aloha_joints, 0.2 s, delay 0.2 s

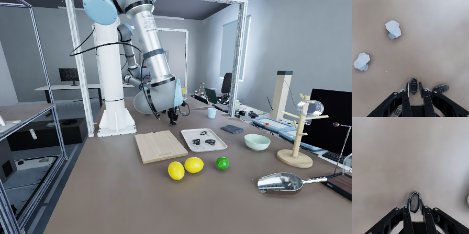R joints 26 -48 84 -84 107 60, 405 -65 19, 0 0 -100, 19 -98 0, 31. L joints -35 -110 -96 -105 -114 -28, 425 280 21, -1 0 -100, -60 -80 0, 34. Camera 49 -1247 464, 29 91 -31, 95 -31 0
[-0.607, -1.920, -1.668, -1.838, -1.984, -0.494, 0.38, 0.450, -0.845, 1.469, -1.463, 1.874, 1.043, 0.35]

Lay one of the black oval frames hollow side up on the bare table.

[-0.601, -1.924, -1.645, -1.859, -1.980, -0.500, 0.39, 0.449, -0.845, 1.466, -1.462, 1.873, 1.036, 0.47]
